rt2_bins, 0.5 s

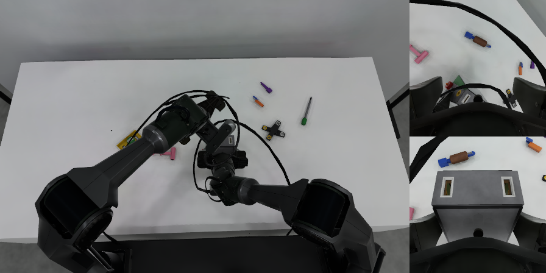R 317 4 94, 67 4 -74, 0 -100 -5, 87. L 364 61 241, 42 -8 -90, 59 -73 34, 98. Camera 20 38 954, 38 2 -93, -1 -100 -2

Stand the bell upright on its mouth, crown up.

0 129 129 115 124 127 131 135 128 128 128 128 128 128 2
